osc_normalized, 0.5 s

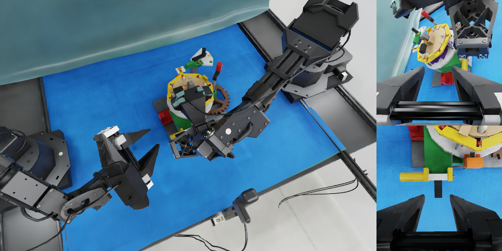R -115 16 105, 49 -1 -87, 2 -100 2, 35. L -123 130 199, 46 -84 -29, -73 -17 -66, 37. Camera -331 135 646, 42 -20 -89, -39 -92 2

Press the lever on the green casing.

[0.009, 0.002, 0.018, 0.006, 0.006, -0.006, -0.14, 0.058, 0.132, 0.350, 0.101, 0.304, 0.259, -0.17]
